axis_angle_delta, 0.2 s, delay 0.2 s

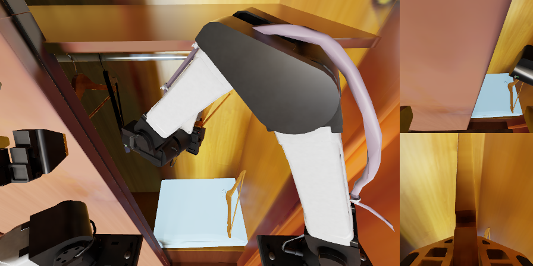R 313 9 89, 83 -46 -31, -48 -87 -1, 12. L 105 274 240, 85 -4 -53, -2 -100 3, 94. Camera -85 -2 437, 73 1 -68, 1 -100 0

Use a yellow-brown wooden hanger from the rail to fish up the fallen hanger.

right position: -4.6 -2.1 6.8; rotation: -0.24 -0.47 0.85 12.6; gripper: 1.0
left position: 0.0 0.0 0.0
